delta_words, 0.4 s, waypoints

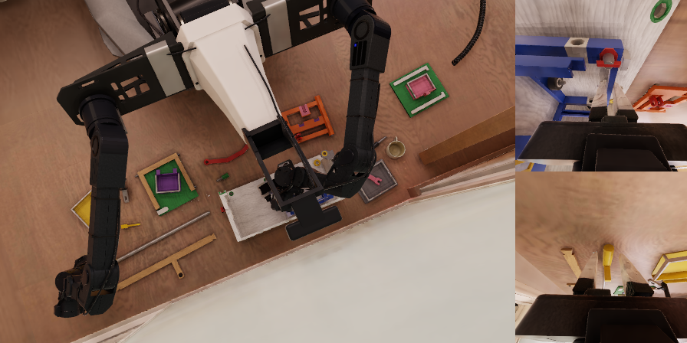R -485 1462 -94, 20 97 13, -46 -2 89, 33. L 121 1449 190, 23 97 9, -38 0 93, 8. Camera 1494, 0 99 15, 100 0 0

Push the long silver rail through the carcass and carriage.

R right 3 down 13 away 2 tipright 1 open 1 L close 8
